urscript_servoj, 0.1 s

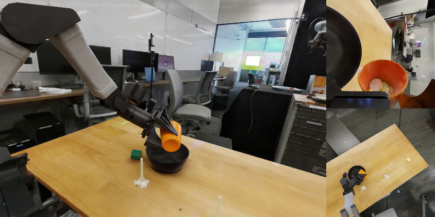R joints 2 123 67 17 50 -52, 459 -137 158, 52 -75 -40, 14 -39 91, 61. Camera 94 -414 401, 73 62 -29, 66 -75 6
servoj([0.0362, 2.1414, 1.1642, 0.3010, 0.8804, -0.9125])
rq_move(44)

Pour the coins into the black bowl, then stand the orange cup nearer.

servoj([0.0582, 2.2199, 1.2972, 0.1007, 0.9545, -1.1430])
rq_move(91)
